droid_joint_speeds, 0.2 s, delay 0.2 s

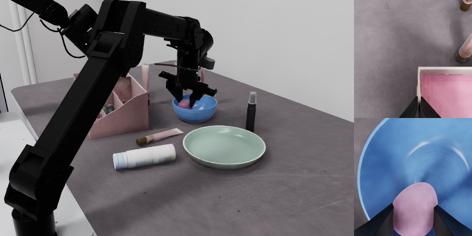R joints 24 139 126 -57 -11 0, 489 -48 55, 21 32 -92, 45 -87 -20, 33. L joints -12 86 54 -18 1 0, 383 223 111, 63 -13 -77, -21 -98 0, 2. Camera -55 -793 415, 52 75 -40, 82 -57 0

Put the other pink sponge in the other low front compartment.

[0.25, -0.39, 0.00, -0.56, 0.06, -1.31, 0.67, 0.00, 0.00, 0.00, 0.00, 0.00, 0.00, 1.00]
